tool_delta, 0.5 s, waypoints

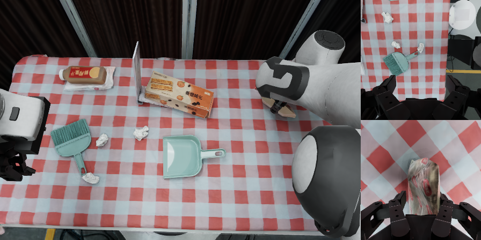R 339 824 415, -1 100 0, -65 -1 -76, 52. L -298 549 169, -1 100 1, -4 1 -100, 85. Camera 872, 1 92 40, 100 -1 0

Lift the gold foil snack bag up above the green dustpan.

R500494504500501497494
